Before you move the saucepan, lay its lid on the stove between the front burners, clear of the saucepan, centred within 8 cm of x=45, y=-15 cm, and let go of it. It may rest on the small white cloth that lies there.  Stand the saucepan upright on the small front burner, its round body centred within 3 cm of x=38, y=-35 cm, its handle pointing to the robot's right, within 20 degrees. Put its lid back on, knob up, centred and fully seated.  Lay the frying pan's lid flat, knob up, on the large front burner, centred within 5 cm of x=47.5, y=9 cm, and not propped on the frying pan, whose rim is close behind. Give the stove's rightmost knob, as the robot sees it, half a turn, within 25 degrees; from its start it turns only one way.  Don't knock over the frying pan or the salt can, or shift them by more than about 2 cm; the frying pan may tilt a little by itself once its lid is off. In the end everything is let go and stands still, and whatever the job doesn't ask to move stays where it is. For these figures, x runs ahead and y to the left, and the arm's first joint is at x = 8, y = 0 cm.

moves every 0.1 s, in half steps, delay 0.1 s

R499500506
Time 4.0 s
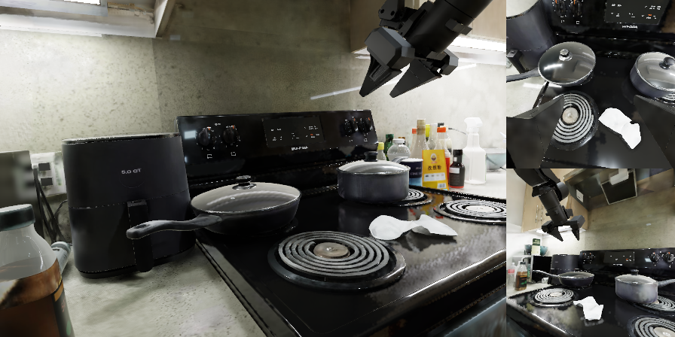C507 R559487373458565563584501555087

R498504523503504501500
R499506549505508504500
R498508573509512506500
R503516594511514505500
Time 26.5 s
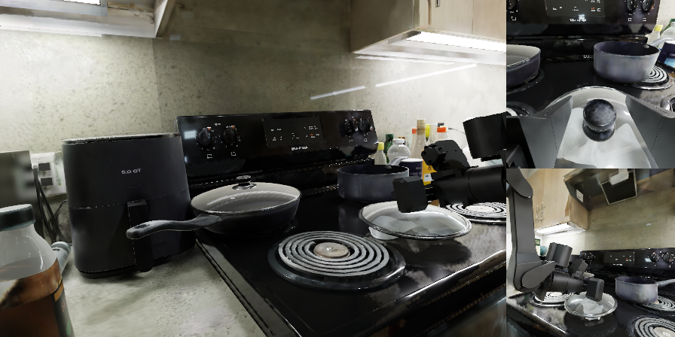C507 R581531391474527592596500528066

R485398553459500489500
R481404573460500490500
R479412581462500489500
R485450550477500494500
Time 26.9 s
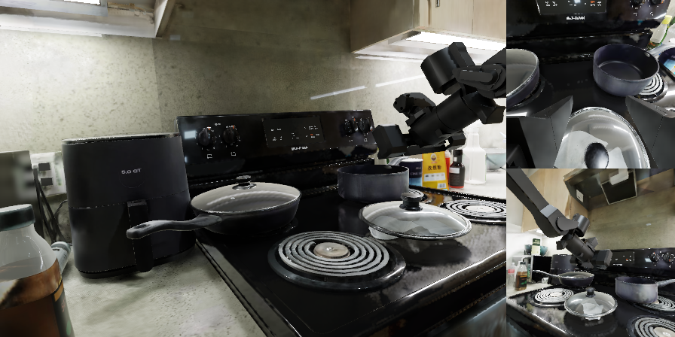C507 R578514405478556580596499527066

R496482515492500498500
hold
hold
hold
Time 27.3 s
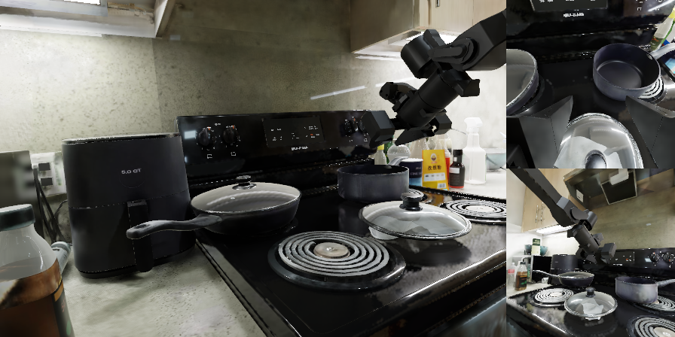C507 R577513406479560577596499527066

hold
R498498504
R496500512499500498500
R493498526496498498500
R489496538493498497500
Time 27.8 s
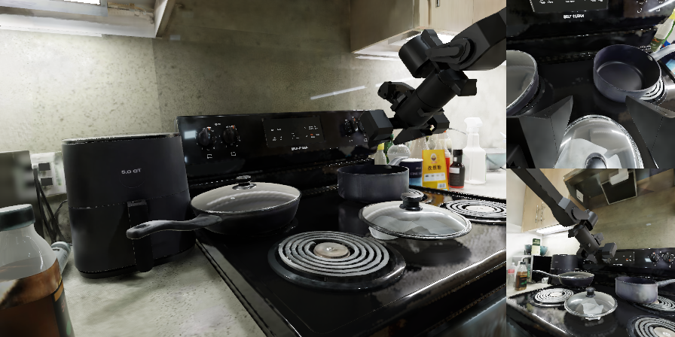C507 R576512409479561577596499527066

R487496549491498497500
R484502556488498496500
R483506562487496494500
R483510564487496494500
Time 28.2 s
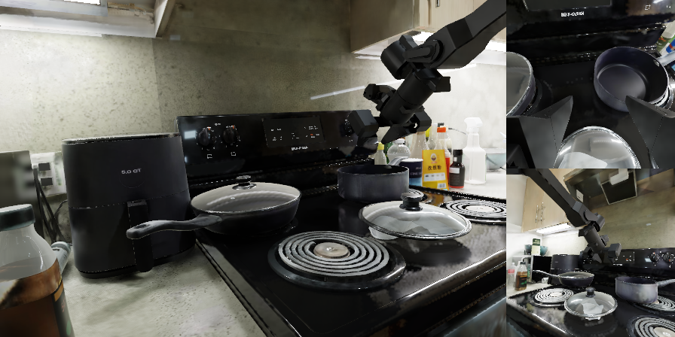C507 R574512418479566572596499529066

R481516565485496496500
R483520564484496494500
R486526562484496494500
R486532555487496494500
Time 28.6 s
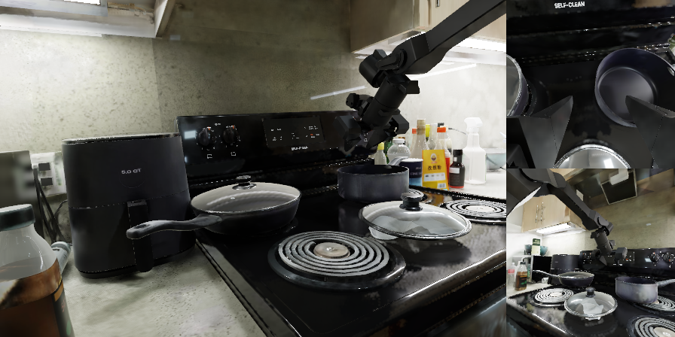C507 R570517433480575563595499532066

R489538548487498494500
R492538542486498497500
R494536535488498496500
R494536528489496498500
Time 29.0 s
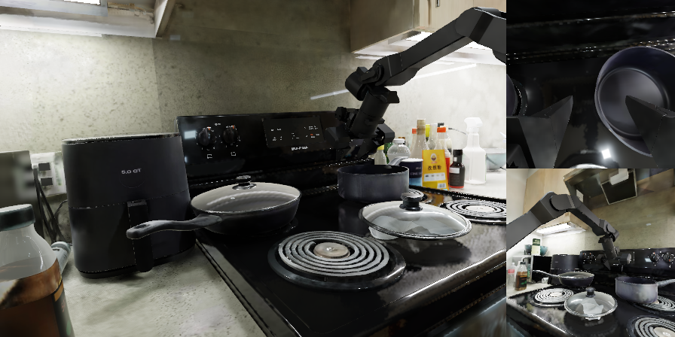C507 R568525441481581555594500533066

R496530519491498497500
R497522514493498497500
R498512508
R499504503
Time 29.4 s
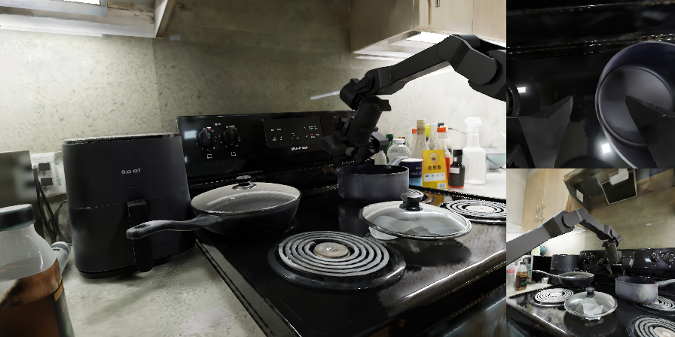C507 R567530444481584551594500535066

hold
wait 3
R501512502500498500484
R501520504500498500484
R501526504500498500500
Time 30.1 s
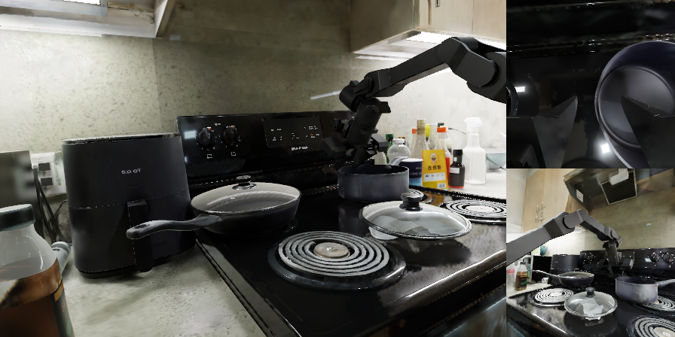C507 R567531444481584551594499535049

R499522503500496500507
R499520503
R499518503
R499514503
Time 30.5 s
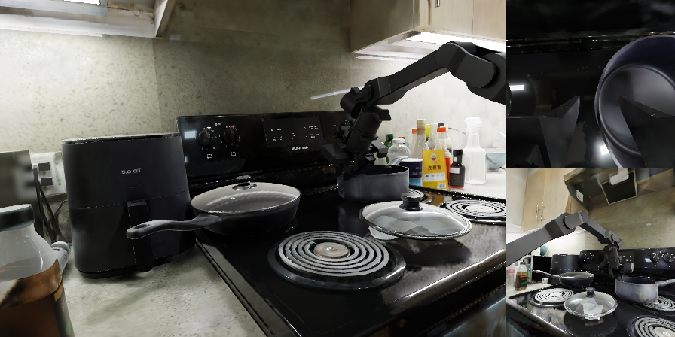C507 R567535445480584550593499537049

R501514502498498501479
R501512502498496501479
R501512502500498500490
R498512501500498500510
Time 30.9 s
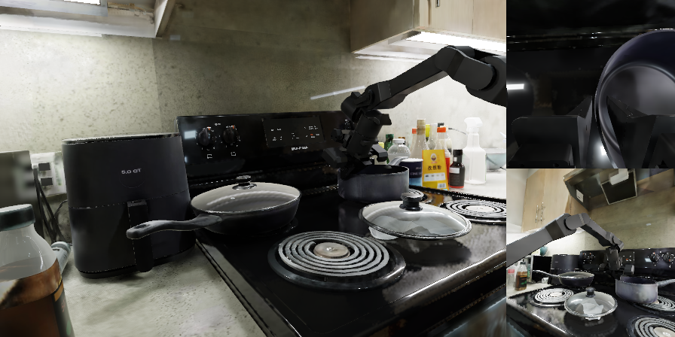C507 R567538445479584550592500539031

R498512501
R498510501
R499510503
R501510502
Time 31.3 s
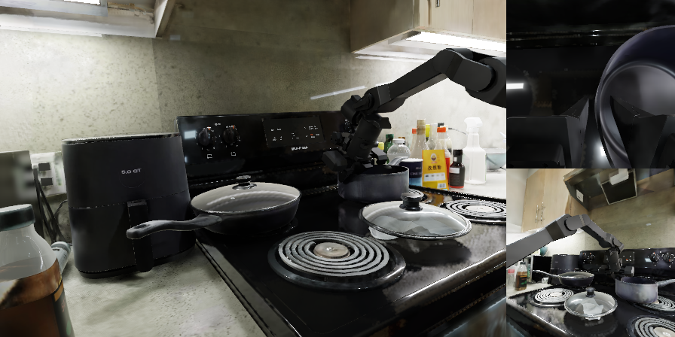C507 R567540446479584549592500539027

R501510502500498500500
R501512502
R500510500
R498510501
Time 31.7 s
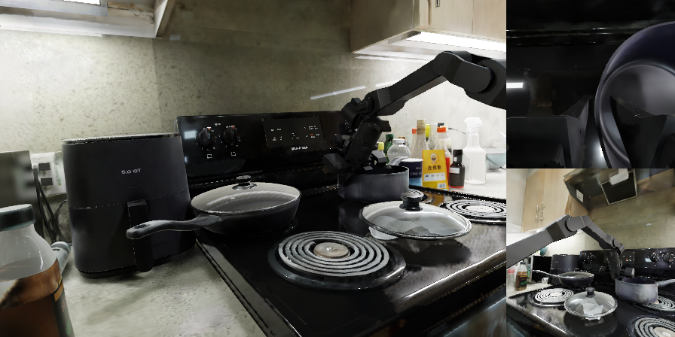C507 R567541446478584549592500540027

R498512501500498500500
R501510502
R500506500500498500473
R503502501500500500473
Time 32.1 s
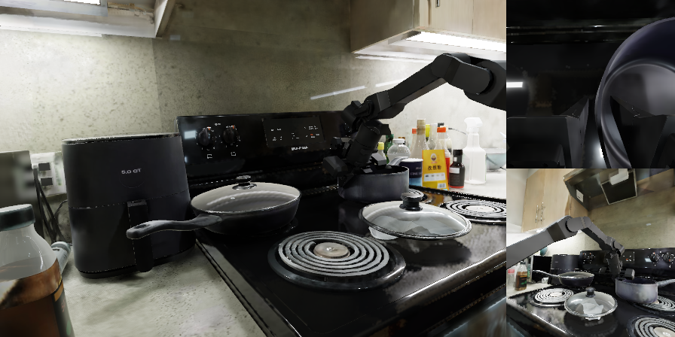C507 R567543446478584549591500541020

R500500500500500500487
R500500500500500500495
R500500500500500500495
R500500500500500500495
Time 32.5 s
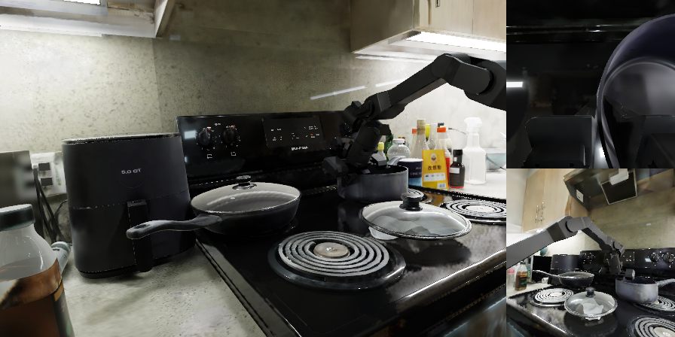C507 R567543446478584549591500541006

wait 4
R503486498502500484495
R504472495503500469495
R509460482505498471495
R517452475506498479495
R513468484503500491495
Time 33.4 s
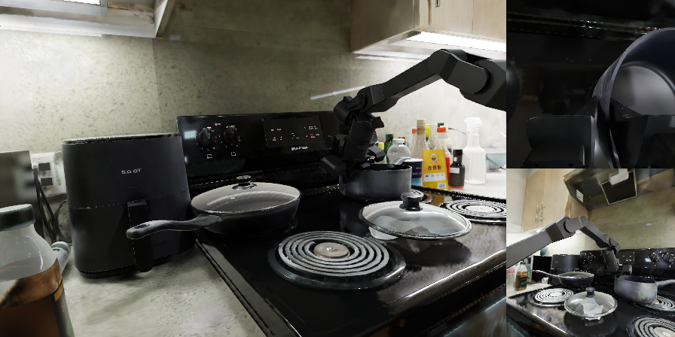C507 R568539442491587549589485543006

R507482496
R501492502
R499496503
R499492503
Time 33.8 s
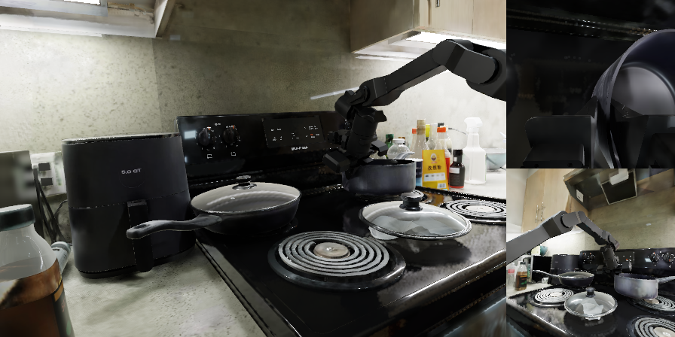C507 R569537442493586550589483543006

R499492503
R500494500
R501496502
hold
